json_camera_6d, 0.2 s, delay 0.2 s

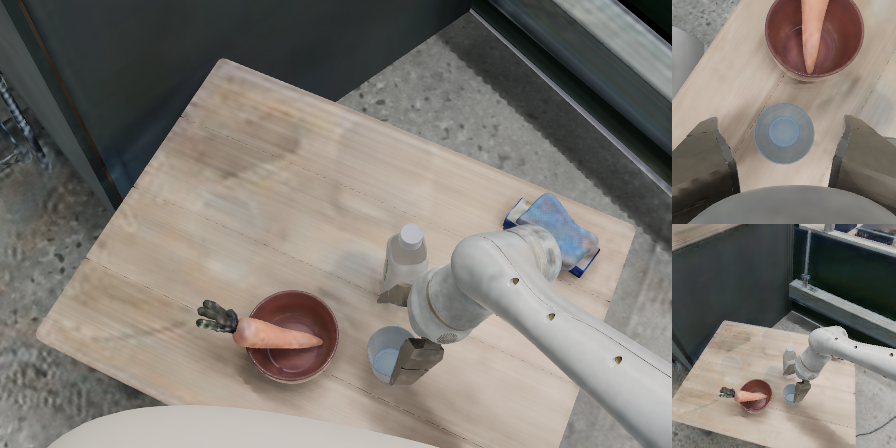R 76 164 1181, -44 42 79, -10 -90 42, 90. Camera 1272, 0 -43 -90
{"arm": {"position": [0.076, 0.164, 1.181], "rotation": [-0.894, -0.106, -0.436, -0.099, -0.901, 0.423], "gripper": 0.090}}

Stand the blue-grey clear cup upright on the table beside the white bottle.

{"done": true}
